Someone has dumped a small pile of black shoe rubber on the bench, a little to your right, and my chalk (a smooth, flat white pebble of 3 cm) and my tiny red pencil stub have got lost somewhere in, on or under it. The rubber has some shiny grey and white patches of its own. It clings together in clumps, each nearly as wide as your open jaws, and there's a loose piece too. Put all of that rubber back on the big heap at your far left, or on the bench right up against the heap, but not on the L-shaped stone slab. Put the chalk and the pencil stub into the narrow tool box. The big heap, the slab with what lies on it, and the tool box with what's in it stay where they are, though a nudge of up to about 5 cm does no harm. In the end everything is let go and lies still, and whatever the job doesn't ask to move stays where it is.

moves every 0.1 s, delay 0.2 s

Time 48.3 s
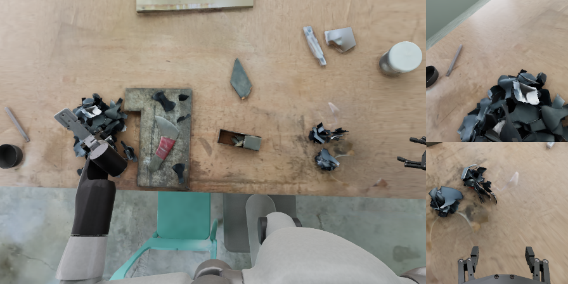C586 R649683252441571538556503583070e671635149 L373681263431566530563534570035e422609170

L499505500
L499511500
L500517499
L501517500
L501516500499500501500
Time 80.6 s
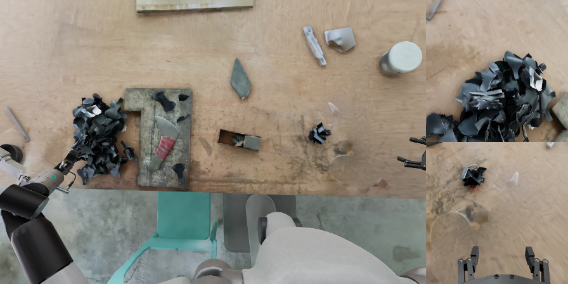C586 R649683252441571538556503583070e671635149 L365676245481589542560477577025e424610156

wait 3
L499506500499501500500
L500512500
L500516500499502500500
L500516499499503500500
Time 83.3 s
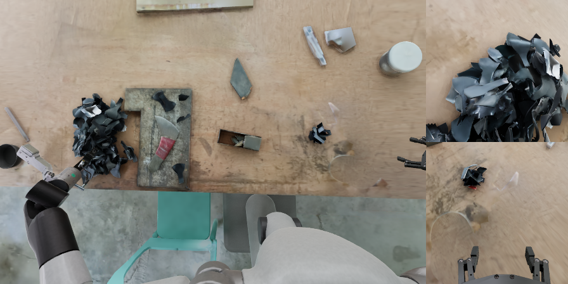C586 R649683252441571538556503583070e671635149 L365697245485589543568478570054e423608163

L501489497
L500484498
L500483499502499500500
L500483499
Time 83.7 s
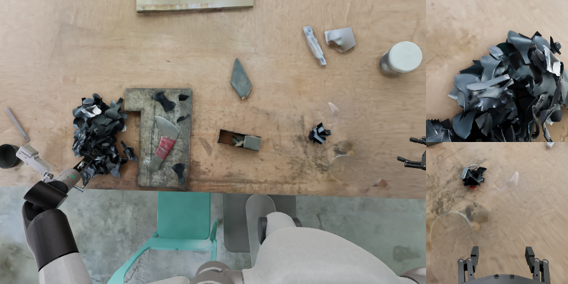C586 R649683252441571538556503583070e671635149 L365694244486590541568479570054e423608162

L500487500501499500500
L500486501501498501516
L501484500501498500516
L501482499502499500510
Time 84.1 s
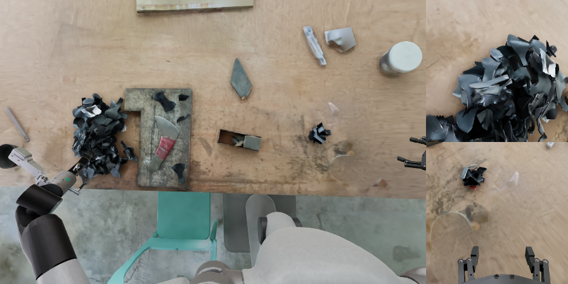C586 R649683252441571538556503583070e671635149 L365690243485590541567479571059e424608158

L500482500
L500483499e502493494
L500487500e501492497
L500495499
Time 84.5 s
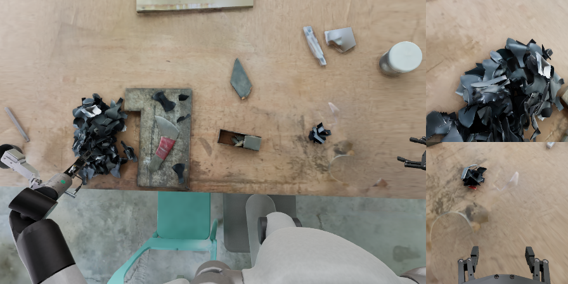C586 R649683252441571538556503583070e671635149 L366683242485589543566477571069e424607156

L500497501
L499497501
L499498501
L499498501
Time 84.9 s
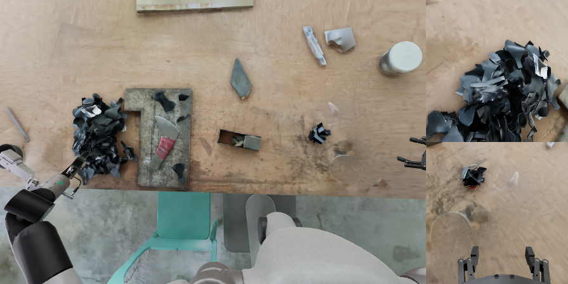C586 R649683252441571538556503583070e671635149 L366682242484589542567478571069e425606155

L499498501
L499498501
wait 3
L501500504e500500502
L505501514500503501500e498501507
L512502529501508503500e496502515
L520502545502512504500e495503522
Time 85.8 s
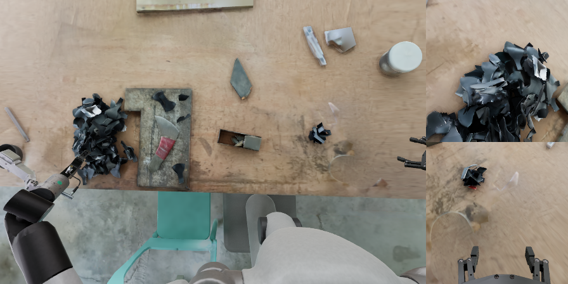C586 R649683252441571538556503583070e671635149 L366682243484589543567478571069e424606157

L529504558502516505500e494504530
L540503571503520506500e494504538
L552502579503524507500e496504544
L565502585504528508500e499505549
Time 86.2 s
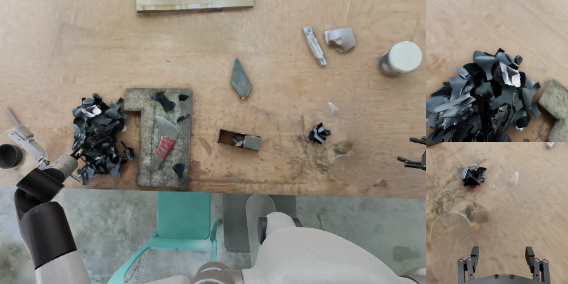C586 R649683252441571538556503583070e671635149 L376682265487586549582482554069e423607168

L581501589505532508500e502505554
L597500588506535508500e507504558
L613496585507538509500e512502561
L628495576507541509500e519502563
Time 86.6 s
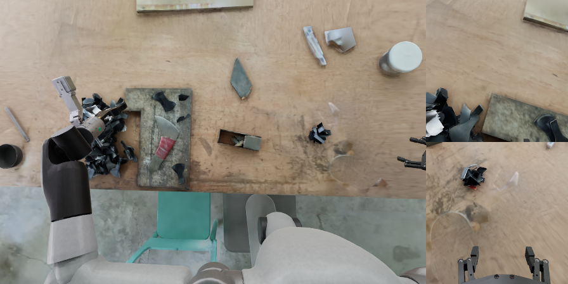C586 R649683252441571538556503583070e671635149 L406683300500581559599491513069e424609188

L643495563507544509500e525501563
L653496547507546509500e532500562
L659497528506548510500e539498560
L660499507506549511500e545497556
